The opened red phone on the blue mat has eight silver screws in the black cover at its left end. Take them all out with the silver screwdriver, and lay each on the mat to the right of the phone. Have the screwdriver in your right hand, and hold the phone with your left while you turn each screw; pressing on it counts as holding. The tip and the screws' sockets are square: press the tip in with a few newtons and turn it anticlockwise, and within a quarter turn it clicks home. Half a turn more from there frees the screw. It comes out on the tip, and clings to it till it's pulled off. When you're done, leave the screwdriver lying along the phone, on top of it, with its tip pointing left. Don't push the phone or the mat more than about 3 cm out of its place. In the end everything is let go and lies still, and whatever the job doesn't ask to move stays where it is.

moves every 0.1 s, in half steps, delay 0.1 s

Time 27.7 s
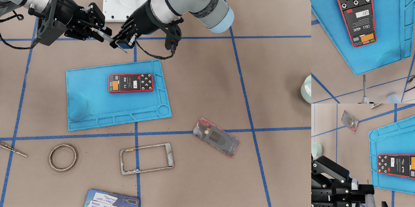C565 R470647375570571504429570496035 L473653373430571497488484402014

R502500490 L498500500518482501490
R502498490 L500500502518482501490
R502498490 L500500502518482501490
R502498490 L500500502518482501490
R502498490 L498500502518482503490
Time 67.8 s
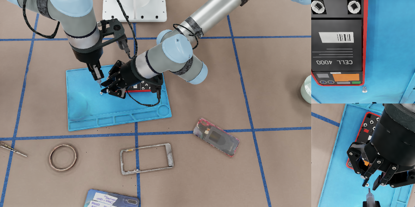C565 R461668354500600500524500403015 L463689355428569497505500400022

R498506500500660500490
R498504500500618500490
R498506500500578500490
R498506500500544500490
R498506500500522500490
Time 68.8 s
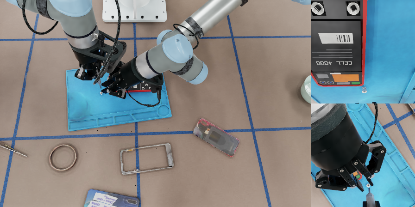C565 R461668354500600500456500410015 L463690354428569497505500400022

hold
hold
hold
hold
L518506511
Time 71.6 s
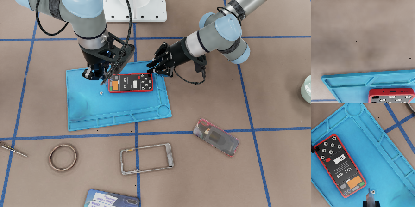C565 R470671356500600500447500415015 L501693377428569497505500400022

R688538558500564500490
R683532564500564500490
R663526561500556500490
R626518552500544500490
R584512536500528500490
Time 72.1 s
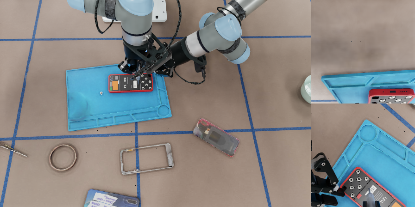C565 R497676364500600500423500436015 L501693377428569497505500400022

R549506520500516500490
R526504511500508500490
R512502505
R506502502
hold
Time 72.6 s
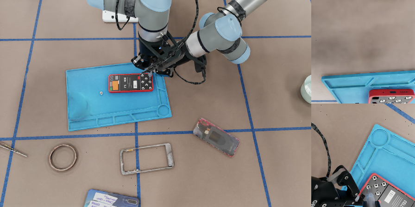C565 R503676367500600501419500441015 L501693377428569497505500400022

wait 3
R498502500 L500502500
R498504500 L500506500
R498504500 L500508500
R498506500 L500510500
R498506500 L500510500
R498506500 L500508502
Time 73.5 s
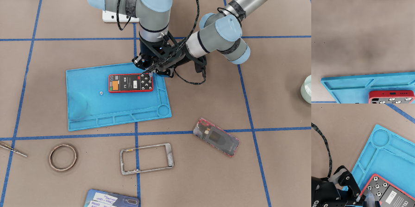C565 R503677367500600500419500441015 L501694377428569497505500400022

R496506500 L500508502
R496506500 L498506502
R496508500 L498506502
R496508500 L498504500
R498508500 L498504500
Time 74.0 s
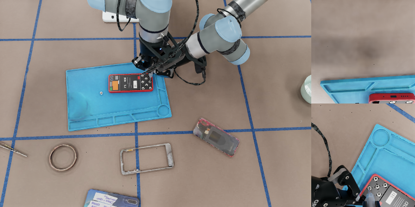C565 R503678367500600500419500441015 L502695377428569497505500400022

R498508500500494500490 L498504500
R498506502500490500490 L498506500
R498506502500486500490 L498506502
R498504502500484500490 L498504502
R498504500500482500490 L500504502
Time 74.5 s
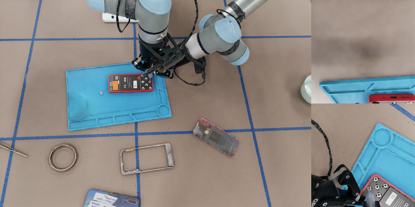C565 R503678367500600500421500438015 L501695377428569496505500400022

R500504500500480500490 L502504502
R500502500500484500490 L502504502
R500502500500490500490 L502504502
R500502500500494500490 L502504502
hold
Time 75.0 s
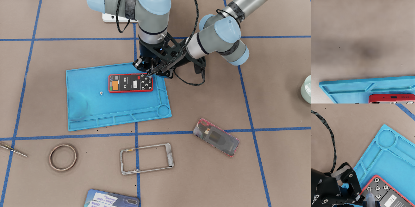C565 R503679367500600500426500432015 L501695377428569496505500400022

hold
hold
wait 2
R498502500500466502490
R498500500500432502490
R496500500500402502490
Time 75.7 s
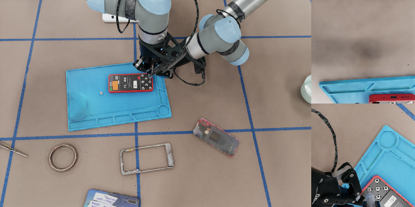C565 R503679367500600500432500427015 L501695377428569496505500400022

R496500500500382502490
R496500500500372500490
R494500498500366500490
R494500498500364500490
R494500498500362500490
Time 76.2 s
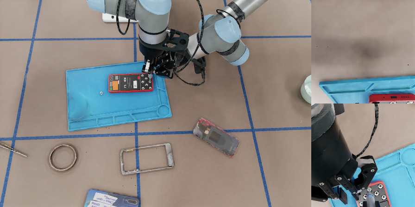C565 R503679367500600500489500401015 L501695377428569496505500400022

R496500496500350500490
R496500496500340500490
R496500496500330502490
R496500496500322502490
R496500494500318502490
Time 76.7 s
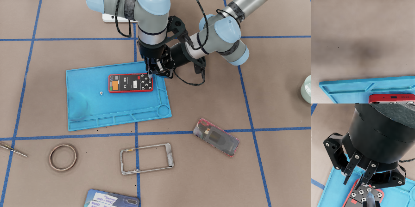C565 R502679367501600500565500424015 L501695377428569496505500400022

R498500494500314502490
R498500494500310502490
R500500494500306500490
R500500496500302500490
R500500496500298500490
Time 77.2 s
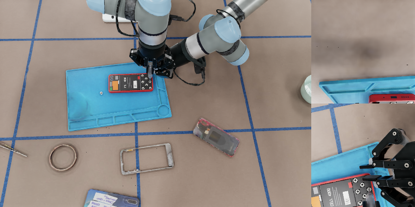C565 R503679366500600500600500502015 L501695377428569496505500400022

R500500498500294500490
R502500498500290500490
R502500498500314502490
R504500498500338502490
R504498500500344502490
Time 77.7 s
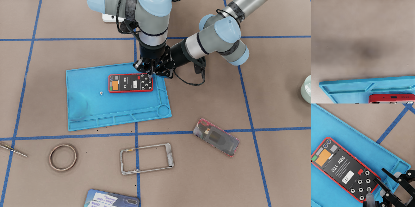C565 R503679366500600500562499579015 L501695377428569496505500400022

R502498500500348500490
R502498502500350500490
R502498502500352500490
R502496502500352500490
R502496502498352500490
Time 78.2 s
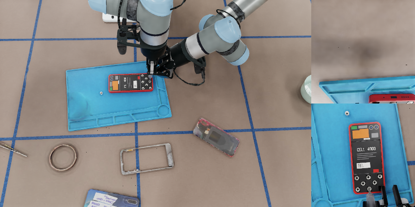C565 R503678366500600501487499599015 L501695377428569496505500400022

R500496502498352500490
R500496502500352500490
R500492502500370500490
R500490502500390500490
R500470502500424500490 L502476502
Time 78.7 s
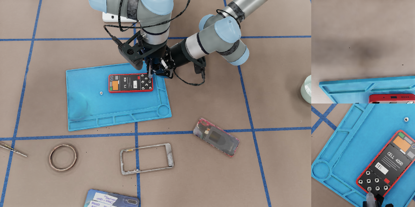C565 R503678366500600500424500564015 L501695377428569496505500400022

R500452502500452500490 L502446502
R500454500500474500490 L502442502
R502462498500488500490 L502444498
R502472496 L502458498
R502482498 L502468498
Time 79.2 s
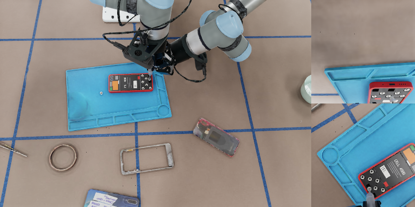C565 R503674367499600500412499548015 L501689377428569497505500400022

R502488498 L502476498
R502490498 L502480498
R502492498 L502482498
R502496498 L502484498
L502486498
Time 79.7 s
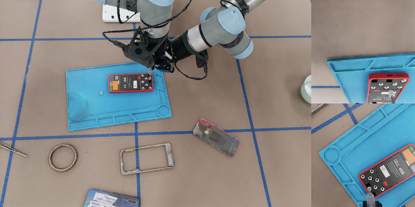C565 R503672367499600500412499547015 L501686377428569497505500400022

L502488498
L502488498
L502490498
L504490498
L504490498
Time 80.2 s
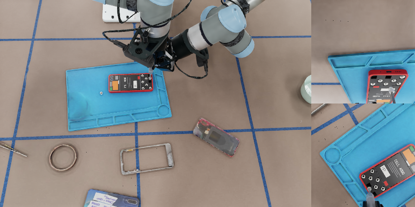C565 R504672367500600500412500547015 L501684377428569497505500400022

L504490500
L502490500
L502490500
L502490498
L502490498
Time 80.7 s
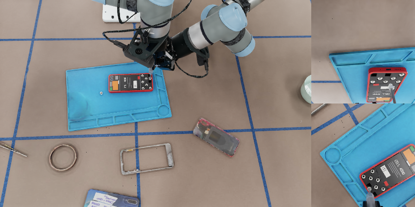C565 R504672367500600500412500547015 L501683377428569497505500400022

L502492498
L502494498
L502496498
L502496498
hold
hold
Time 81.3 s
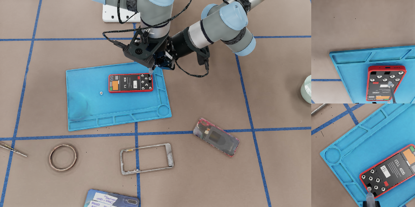C565 R504672366500600500412500547015 L501682377428569497505500400022

hold
R494502498500504500490
R476504491500514500490
R449510480500532500490
R417512468500550500490
R388514455500570500490
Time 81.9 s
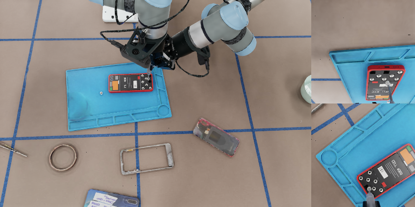C565 R500673366499600501416499554015 L501681377428569496505500400022

R362516450498584500490
R342514447498596500490
R332512449498604500490
R328508452498606498490
R334502459500602498490
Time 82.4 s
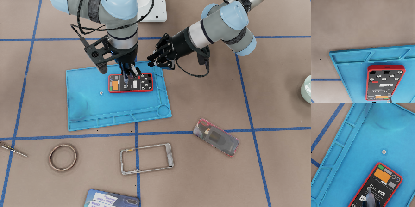C565 R478676358499600500450499587015 L501681377428569496505500400022

R349498465500592498490
R373494472500578498490
R405494480500558500490
R439494487498538500490
R464494490498522500490
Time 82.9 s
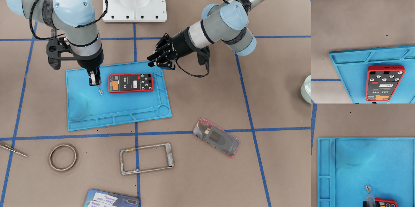C565 R458676354500600501489499599015 L501682377428569496505500400022

R482496493498512500490
R492496496
R496496496
R498496496
R498496496
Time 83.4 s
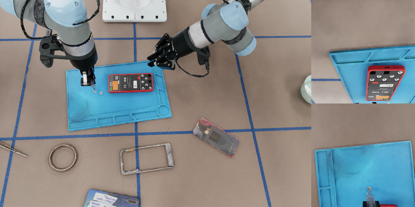C565 R456676354500600500494500600015 L501682377428569497505500400022

hold
hold
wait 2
L492504496
L473516483
L443532465
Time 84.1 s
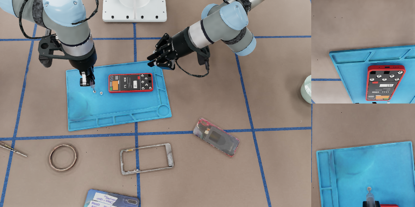C565 R456675354500600500495500600015 L500682376428569497505500400022

L408548446
L373558430
L346562417
L324556412
L316546412
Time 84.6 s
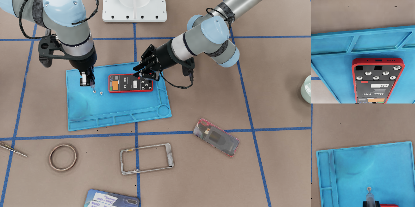C565 R456675354500600500494500600015 L481691366428569497505500400022

L315532418
L329520428
L352508441
L390502457
L427498473
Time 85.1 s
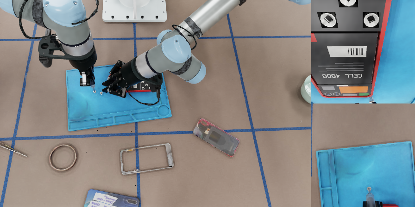C565 R456675354500600500494500600015 L459694356428569497505500400022

L459498484
L478498493
L490500498
L494500500
hold
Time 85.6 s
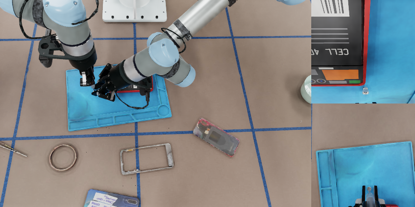C565 R456675354500600500494500600015 L454694354428569497505500400022

hold
hold
hold
L500500500500500500478
L500500500500500500478
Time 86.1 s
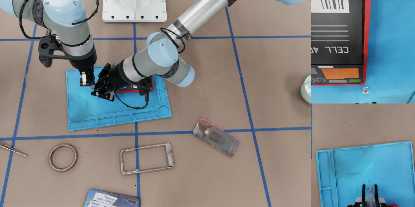C565 R456675354500600500494500600015 L453694354428569497505500400022

L500500500500500500478
hold
L500500500500500500487
L500500500500500500492
R500488500 L500502500500500500492
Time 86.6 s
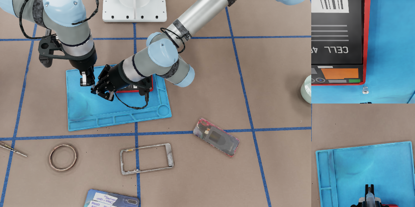C565 R456675354500600500494500600015 L453694354428569496505500400008

R500476500 L500506500500500500492
R500464500 L500508500
R502456498 L500510500
R500456498 L498510500
R500466498 L498514500
R500476498 L500518498
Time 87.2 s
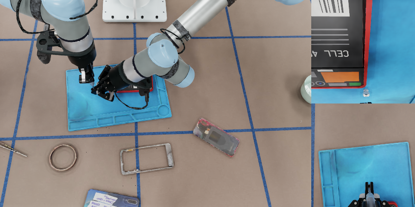C565 R456670354500600500494500600015 L453695354428569497505501400008

R500486498500546498490 L500516498
R500492498500592498490 L500512498
R500494498500636498490 L500506498500500500514
R500498500500664500490 L498502498500500500507
R498500500500680500490 L498500498500500500507
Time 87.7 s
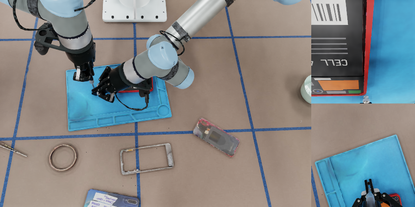C565 R456668354500600500533500594015 L453697354428569497505501400008

R500500500500688500490 L498500500500500500507
R500500500500670500490 L504494500
R500500500500650500490 L508488500
R500500500500628500490 L510482500
R500500500500606500490 L514482501
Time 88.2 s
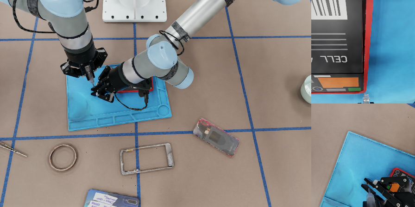C565 R456668354500600500593500537015 L453696354428569497505500400015

R500500498500586500490 L516482499
R500502498500568500490 L516482497498498498507
R500502498500554500490 L514484497500498498507
R498502500500544500490 L512484497500498498507
R498502500500538500490 L512486497500500500507
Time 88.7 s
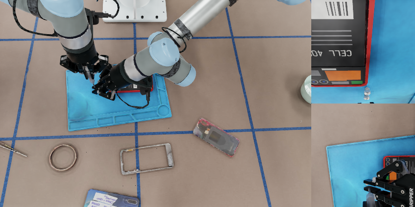C565 R456668354500600500600500498015 L454693355428569496505500400019

R498502500500534500490 L512488497
R498502500500530500490 L512488497
R498502500500526500490 L510490496
R498502500500522500490 L510490496
R498502498500520500490 L508492496
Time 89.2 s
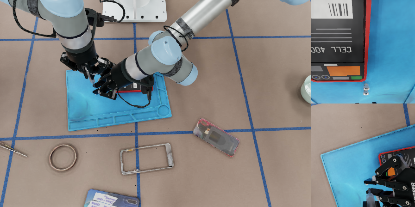C565 R456668354500600500598500482015 L455691354428569497505500400022

R498502498500520500490 L508492498
R498502498500518500490 L508492498
R498502500500518500490 L508492498
R498502500500518500490 L510492496
R500504500500518500490 L510494496
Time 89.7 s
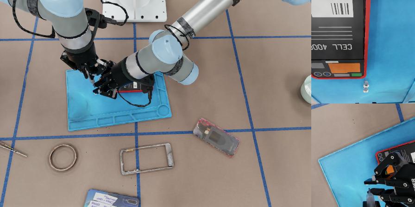C565 R456668354500600500596500473015 L456690355428569497505500400022

R500504500500518500490 L510494496
R500504500500518500490 L510494496
R500502500500518500490 L508494498
R500502500500516500490 L508494498
R500502500500558500490 L508496498
